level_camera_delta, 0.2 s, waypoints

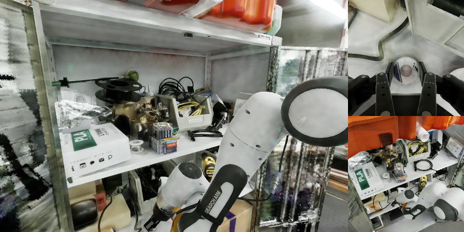R -91 559 551, -41 87 28, 57 0 82, 44. Camera 572, 0 21 98, 100 0 0

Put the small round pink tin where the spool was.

R500500500500500500514
